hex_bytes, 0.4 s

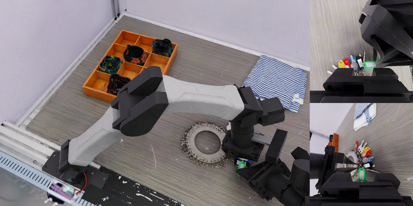R 259 675 223, -23 62 75, 63 68 -37, 18. L 240 688 292, 27 93 -24, -57 -5 -82, 13. Camera 719, 1 82 57, 100 -1 0

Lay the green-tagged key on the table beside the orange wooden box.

8237D27BB8048047FDFFF7DC8156C28128197DCCEC
